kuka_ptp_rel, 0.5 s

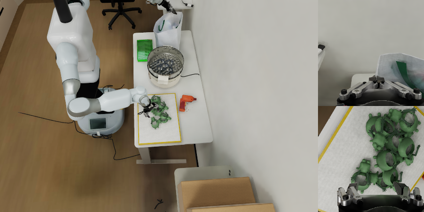R joints -1 15 -48 96 -22 5 -59, 478 -424 134, 26 -1 -97, 83 52 21, 75. L joints 123 42 -62 -75 -124 15 -9, 730 433 301, 73 1 -68, -1 -100 -3, 3. Camera 469 -1011 1415, 4 45 -89, 100 -8 0

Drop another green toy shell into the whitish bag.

R: PTP_REL {A1 -5.32, A2 -0.51, A3 3.77, A4 -2.94, A5 -1.49, A6 2.92, A7 2.40}
R: GRIP(74.4)
L: GRIP(0.0)
